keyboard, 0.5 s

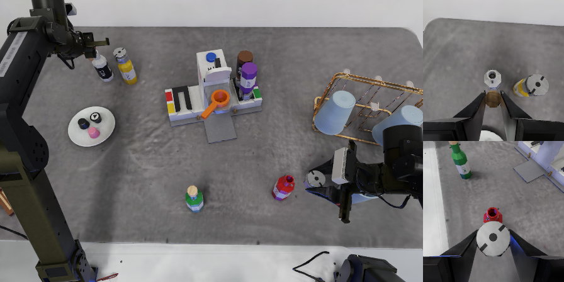R 220 587 199, -65 73 21, 34 2 94, 39. L -357 563 575, -6 79 61, 100 0 10, 21. Camera 726, -1 89 46, 100 1 0

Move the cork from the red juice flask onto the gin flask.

R> x39 L> a1 f1 w1 x21
